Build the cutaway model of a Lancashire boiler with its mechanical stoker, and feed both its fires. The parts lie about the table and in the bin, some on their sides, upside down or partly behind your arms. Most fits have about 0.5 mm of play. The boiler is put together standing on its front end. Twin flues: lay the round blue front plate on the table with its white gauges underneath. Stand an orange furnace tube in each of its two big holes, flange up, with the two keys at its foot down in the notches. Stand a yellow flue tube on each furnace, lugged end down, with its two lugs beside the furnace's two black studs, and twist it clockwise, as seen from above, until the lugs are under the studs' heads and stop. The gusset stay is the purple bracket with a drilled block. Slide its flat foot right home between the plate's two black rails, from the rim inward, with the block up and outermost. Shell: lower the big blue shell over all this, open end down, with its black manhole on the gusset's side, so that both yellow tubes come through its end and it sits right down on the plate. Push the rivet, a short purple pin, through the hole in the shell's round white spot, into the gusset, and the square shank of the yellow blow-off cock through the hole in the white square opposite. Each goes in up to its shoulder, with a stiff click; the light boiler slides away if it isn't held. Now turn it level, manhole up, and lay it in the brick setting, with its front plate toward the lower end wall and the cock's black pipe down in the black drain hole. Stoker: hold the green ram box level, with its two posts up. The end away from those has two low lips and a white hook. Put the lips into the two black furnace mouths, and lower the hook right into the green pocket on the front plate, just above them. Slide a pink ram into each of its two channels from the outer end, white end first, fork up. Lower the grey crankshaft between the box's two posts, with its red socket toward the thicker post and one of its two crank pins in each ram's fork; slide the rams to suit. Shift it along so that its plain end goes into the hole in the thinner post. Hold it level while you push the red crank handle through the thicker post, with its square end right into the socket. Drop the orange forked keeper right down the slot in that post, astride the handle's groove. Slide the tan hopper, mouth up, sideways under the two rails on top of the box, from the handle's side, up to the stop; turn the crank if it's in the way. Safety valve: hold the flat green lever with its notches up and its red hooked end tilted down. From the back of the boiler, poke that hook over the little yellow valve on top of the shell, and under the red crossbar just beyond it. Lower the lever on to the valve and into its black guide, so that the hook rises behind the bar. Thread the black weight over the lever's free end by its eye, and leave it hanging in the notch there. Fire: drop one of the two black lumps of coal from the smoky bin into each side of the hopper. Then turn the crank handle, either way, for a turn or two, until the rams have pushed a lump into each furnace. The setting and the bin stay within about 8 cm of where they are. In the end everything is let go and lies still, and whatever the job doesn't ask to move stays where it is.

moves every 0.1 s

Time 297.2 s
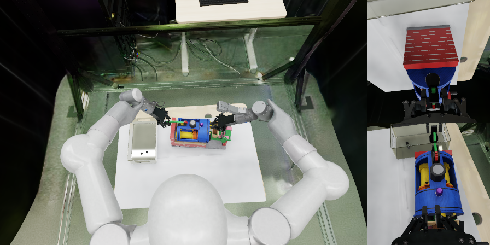C564 R532753360423564506508501600013e613691283 L477757370552585496508500600027e420675300

L489483501
L484485500499494501500
L482492496497489502500
L480508490495481504500
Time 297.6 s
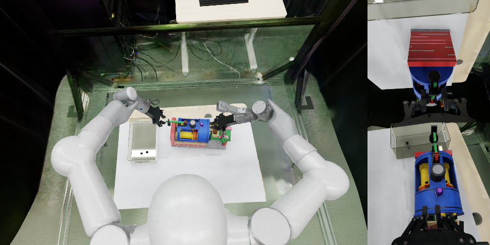C564 R532753360423564506508501600013e613691283 L471753369550586500496503600027e415671297

L480520488493474506500
L479527482491473506500
L480527483492472506500
L479527483492471506500
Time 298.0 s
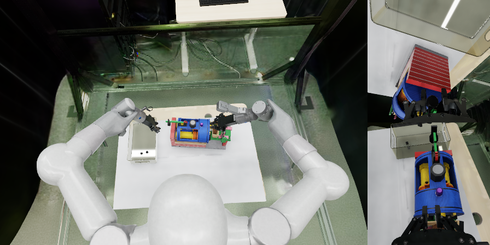C564 R532753360423564506508501600013e613691283 L462763364540591509455510589027e406671292

L481528481491472506500
L480529481491472506500
L481529481492472505500
L480529481492471505500
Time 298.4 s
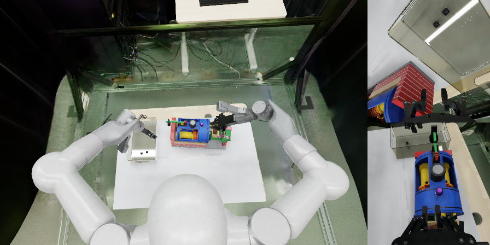C564 R532753360423564506508501600013e613691283 L453774358527595514422514561027e400677288

L480529481491471505500e494513495
L481529481491472506500e498509498
L478529483492472507500
L480529482491472506500
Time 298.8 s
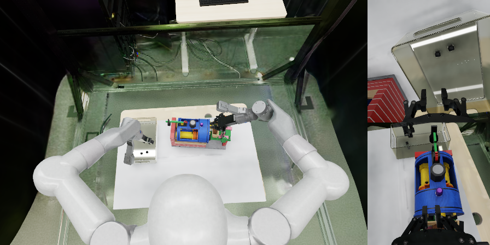C564 R532753360423564506508501600013e613691283 L445785351514598511403512521027e399682287

L479529482491471506500
L479529483492472506500
L480529482492473506500
L484523486493479505500
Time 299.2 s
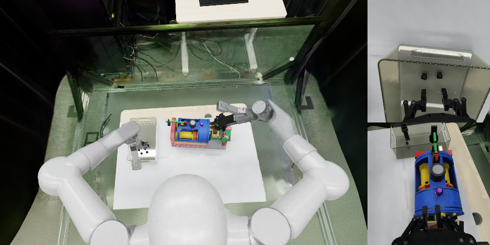C564 R532753360423564506508501600013e613691283 L437796345503600503402504480027e400686287

L489518490495485504500
L494510495498492502500
L498505497
L500501498
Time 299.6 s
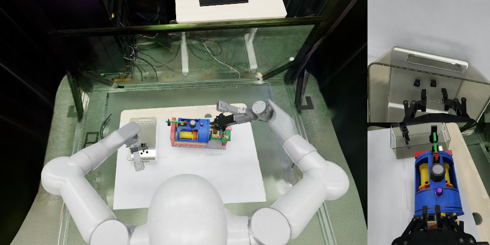C564 R532753360423564506508501600013e613691283 L434799343501600501404501470027e401688288

L500501498
hold
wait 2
L500508499500503500500
L500514499500505500500
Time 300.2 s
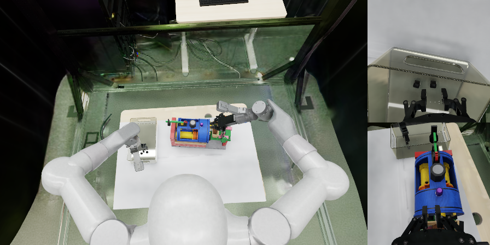C564 R532753360423564506508501600013e613691283 L434801343501600501404501473027e401689288

L500515498499505500500
L500511499499504500500
L500509500
L500509500
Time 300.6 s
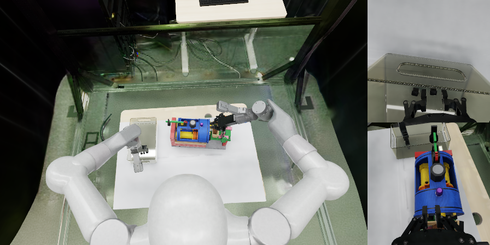C564 R532753360423564506508501600013e613691283 L434805343501600500403501477027e403691289

L500509500
L501508499
L501508499
L500505500
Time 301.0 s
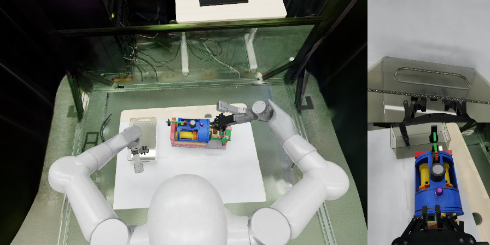C564 R532753360423564506508501600013e613691283 L434808343501600500403501477027e404693289

hold
hold
hold
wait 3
L501500500500500500474
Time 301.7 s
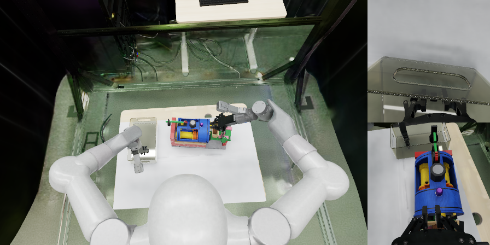C564 R532753360423564506508501600013e613691283 L434808343501600500403501477022e404693290

L500500500500500500474
L500500500500500500484
L500500500500500500489
L500500500500500500489
L500500500500500500489
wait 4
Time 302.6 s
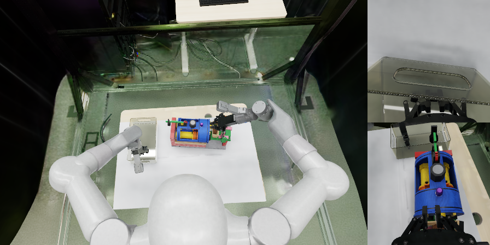C564 R532753360423564506508501600013e613691283 L434808343501600500403501477013e404693289

R505500502503496498513 L500490500
R510501505506492495513 L500480500
R515501509511486491509 L500472502
R519502511515482488500 L500469503
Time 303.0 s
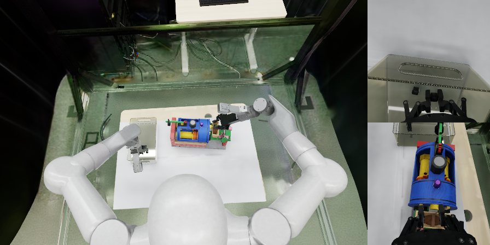C564 R538754362429571503492489599025e611689286 L434801342500600499403500477013e401689288

R522501514517480487500 L503469502
R523502514516479487500 L505469501501498499490
R523502514516479487500 L519466497500494497490
R523502514517479487500 L530463493498490495490
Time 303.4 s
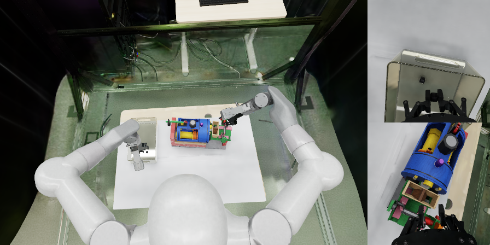C564 R548755368443582502459470586025e608686290 L439789340503600498404503471013e399683286

R523501513517479486500 L541457491498489493490
R523501513517479486500e496485506 L543454490498487494490
R522501514517478487500e497485504 L546452489498487493490
R525502514516478486500 L546452488498487493490
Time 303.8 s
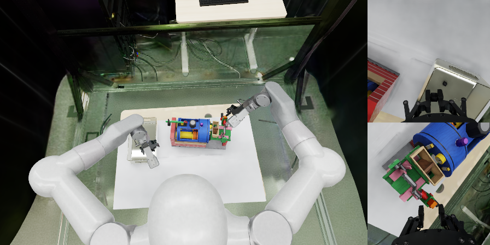C564 R558756374459591509429463559025e607682291 L457772335514599495413510453013e398678286

R523502513516479486500 L551459492497485492490
R522502513517479487500 L557466496497483492490
R522501511516479488500 L562480501496481491490
R522501511515480488500 L564489505496481490490
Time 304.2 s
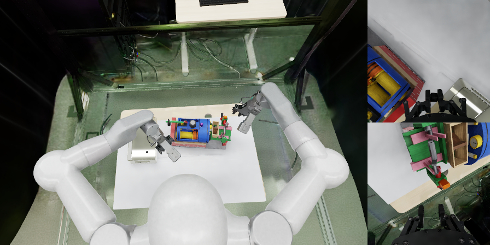C564 R568757380474594521408469525025e609681290 L480761334527596496430517430013e403676290

R516501509512485491500 L565497508495480490490e527508520
R511502505508489494500 L566499508494479490490e529513519
R505501501504494497500 L564500513495480490490
L564500517495480489490
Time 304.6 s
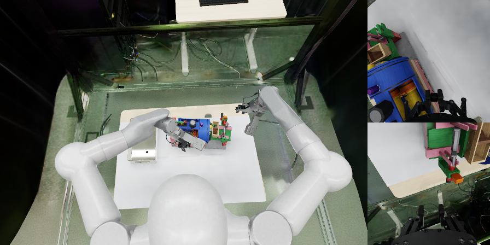C564 R572757382478593528404474510025e610681288 L507760339542591500457520412013e415682298

L561499524495480490490
L558499529495481490490
L555499532495481490490
L553500532495482491490
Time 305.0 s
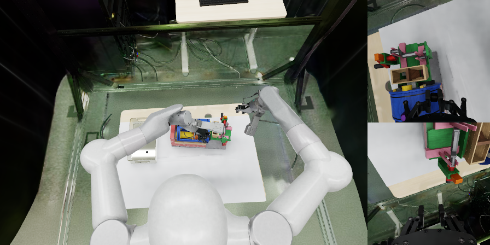C564 R572757382478593528404474509025e610681288 L529760352553584508486518403013e430691303

Re499493501 L539506523496487493490
Re499492502 L526511514497492496490
L511518507498496498490
L505520501e508517497
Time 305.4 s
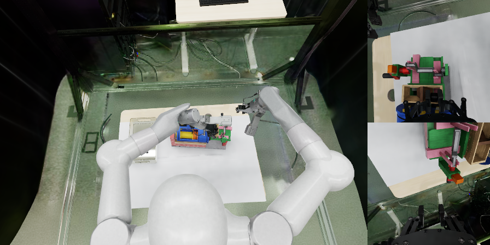C564 R572757382478593528404474510025e610679288 L539765358557582511497516401013e440696304

L500514500e502512497
L501504498
L501498500
L501498500
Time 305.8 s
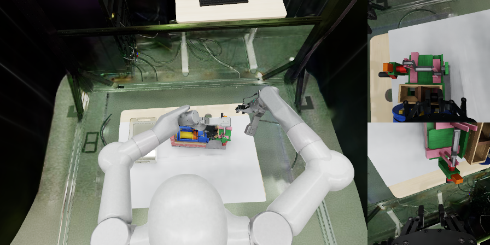C564 R572757382478593528404474510025e610679288 L539768357557582511497515401012e440699303

L501498500
L501498499
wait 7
L499499501500500500514
L499499501500500500510
L500500501500500500508
hold
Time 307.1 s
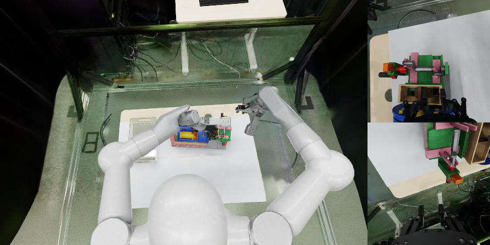C564 R572757382478593528404474509025e610679288 L538767357557582511497515401022e440699303

hold
hold
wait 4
L494492499
L489484498
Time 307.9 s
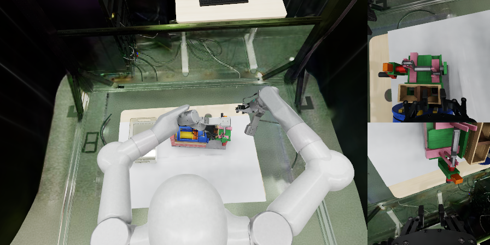C564 R572757382478593528404474509025e610679288 L537766357557582510497514401022e438698303

L482479499
L480479498
L467481497499500501500
L456482496
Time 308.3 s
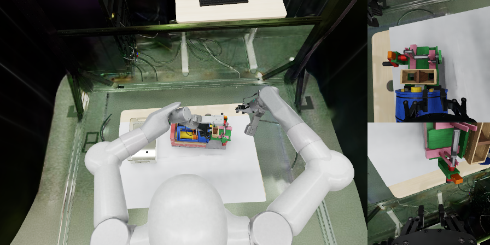C564 R572757382478593528404474509025e610679288 L527758355557582509496513401022e428694302

L444481497498499502500
L439480494
L436484495498499501500
L435489494498500502500
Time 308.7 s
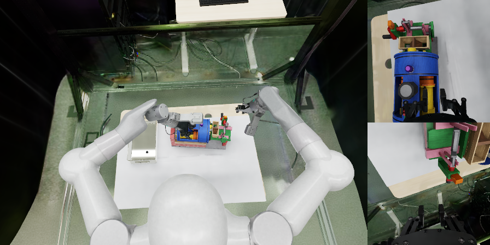C564 R572757382478593528404474509025e610679288 L503751352555583506496510401022e410689295

L435495494498500502500e462496475
L435498495498500502500e465499473
L435505494497499501500
L436509493497499501500
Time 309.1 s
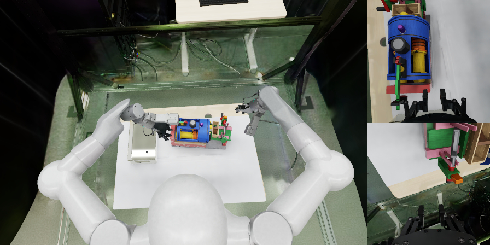C564 R572757382478593528404474509025e610679288 L477751349554584503495506400022e397687285

L442526493497499502500
L449540494498499502500
L458553493497499502500
L462558494497499502500
